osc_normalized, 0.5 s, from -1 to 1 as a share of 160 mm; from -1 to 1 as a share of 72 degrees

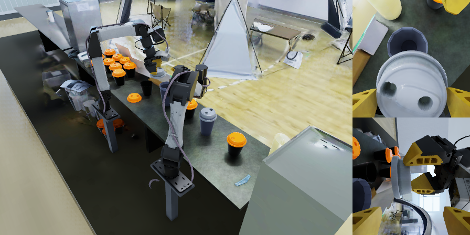R 303 48 230, -24 97 0, 2 1 100, 64. L 283 161 227, 19 -24 -95, -79 -61 -1, 72. Camera -426 -849 852, 51 60 -62, 77 -64 0

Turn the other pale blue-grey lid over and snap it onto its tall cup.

[0.005, -0.331, 0.010, 0.003, -0.003, -0.068, -0.37, 0.096, -0.124, -0.102, 0.003, 0.002, 0.283, -0.46]
